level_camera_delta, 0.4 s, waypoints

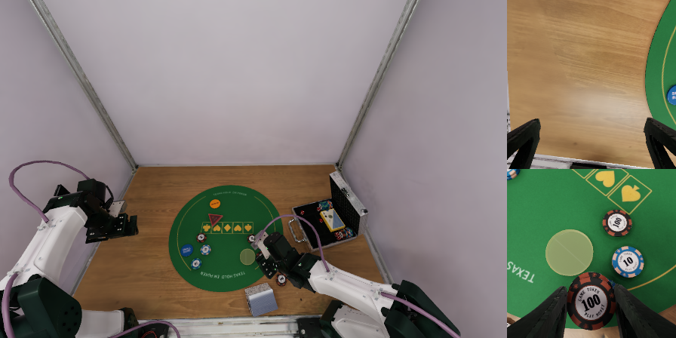R 42 757 282, -43 79 44, 72 0 69, 39. L -444 659 317, -3 99 16, 98 0 20, 88. Camera 817, 1 72 69, 100 -1 0

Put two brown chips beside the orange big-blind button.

R359472617504496504497 L500500500500500500501
